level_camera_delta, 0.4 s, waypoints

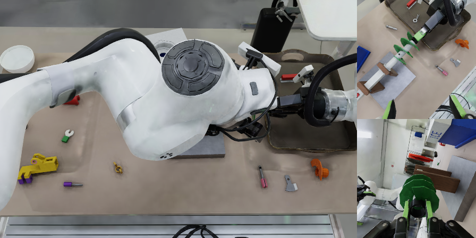R 247 708 459, -100 -2 -4, -3 97 23, 27. L 128 567 328, 32 90 31, 78 -6 -62, 85. Camera 858, 1 86 51, 100 -2 0

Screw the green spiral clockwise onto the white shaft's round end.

R496499500413500497473 L500500500500500500501
